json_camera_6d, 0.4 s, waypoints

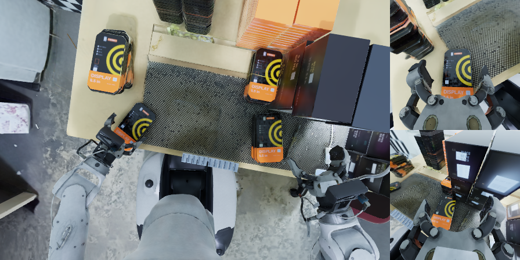R 309 53 524, -24 -95 17, 97 -25 -4, 121. L -212 -16 666, 49 -77 41, 77 60 20, 113. Camera 717, 0 11 -99
{"right": {"position": [0.309, 0.053, 0.524], "rotation": [-0.084, -0.154, -0.984, 0.966, -0.253, -0.043], "gripper": 0.121}, "left": {"position": [-0.212, -0.016, 0.666], "rotation": [0.407, -0.218, -0.887, 0.770, 0.604, 0.205], "gripper": 0.113}}

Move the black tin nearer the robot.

{"right": {"position": [0.309, 0.053, 0.524], "rotation": [-0.084, -0.154, -0.984, 0.966, -0.253, -0.043], "gripper": 0.121}, "left": {"position": [-0.206, -0.029, 0.702], "rotation": [0.400, -0.207, -0.893, 0.767, 0.608, 0.203], "gripper": 0.107}}
